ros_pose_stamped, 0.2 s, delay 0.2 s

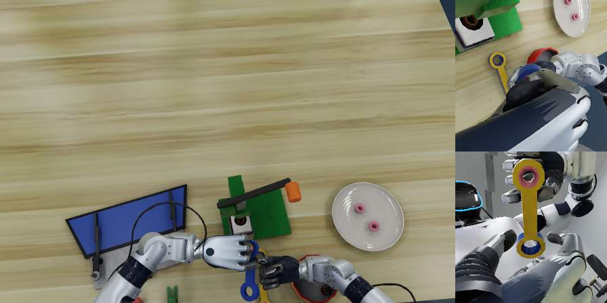R 185 -13 147, -27 62 73, 22 78 -58, 31, tips 13 72 136, 14 116 135, -1 78 86, -15 79 84, -29 84 78. L 208 9 188, 4 -59 -81, -23 -79 57, 15, tips -4 85 130, -7 113 131, 4 82 83, 18 84 81, 32 88 73. Camera 71 45 1030, 43 0 -90, -5 -100 -2
right_pose: {position: {x: 0.1854, y: -0.0126, z: 0.1467}, orientation: {x: -0.323, y: -0.168, z: -0.059, w: 0.929}}
right_gripper: {position: 0.0313}
right_thumb: {thumb_x: 0.0130, thumb_y: 0.0723, thumb_z: 0.1364}
right_index: {index_x: 0.0136, index_y: 0.1164, index_z: 0.1349}
right_middle: {middle_x: -0.0006, middle_y: 0.0779, middle_z: 0.0857}
right_ring: {ring_x: -0.0150, ring_y: 0.0794, ring_z: 0.0840}
right_little: {little_x: -0.0294, little_y: 0.0839, little_z: 0.0778}
left_pose: {position: {x: 0.2083, y: 0.0088, z: 0.1882}, orientation: {x: 0.944, y: -0.105, z: 0.054, w: 0.307}}
left_gripper: {position: 0.0153}
left_thumb: {thumb_x: -0.0038, thumb_y: 0.0849, thumb_z: 0.1302}
left_index: {index_x: -0.0068, index_y: 0.1135, index_z: 0.1308}
left_middle: {middle_x: 0.0038, middle_y: 0.0817, middle_z: 0.0833}
left_ring: {ring_x: 0.0180, ring_y: 0.0837, ring_z: 0.0808}
left_little: {little_x: 0.0319, little_y: 0.0881, little_z: 0.0734}

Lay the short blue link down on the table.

right_pose: {position: {x: 0.1848, y: -0.0056, z: 0.1563}, orientation: {x: -0.326, y: -0.160, z: -0.064, w: 0.930}}
right_gripper: {position: 0.0325}
right_index: {index_x: 0.0135, index_y: 0.1164, index_z: 0.1349}
left_pose: {position: {x: 0.2081, y: 0.0086, z: 0.1881}, orientation: {x: 0.944, y: -0.105, z: 0.054, w: 0.307}}
left_gripper: {position: 0.0000}
left_thumb: {thumb_x: -0.0039, thumb_y: 0.0846, thumb_z: 0.1303}
left_index: {index_x: -0.0067, index_y: 0.1130, index_z: 0.1306}
